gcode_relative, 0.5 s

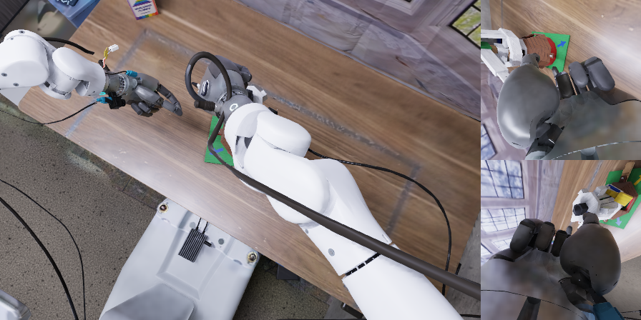R 549 1 377, 54 -18 -83, -38 -92 -5, 37, tips -39 -143 238, -36 -189 239, -13 -152 139, 9 -147 136, 26 -157 126. L 511 161 193, -8 -86 -50, 36 44 -82, 37, tips -37 136 239, -37 181 239, -12 143 142, 9 141 144, 23 151 131. Camera 318 -134 956, 20 11 -97, 48 -88 0

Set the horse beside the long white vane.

T1 G91 G1 X4.5 Y-14.6 Z7.7 A16.0 B11.3 C-2.8 S39.9
T2 G91 G1 X23.7 Y16.2 Z-31.5 A11.9 B-15.6 C1.7 S34.8
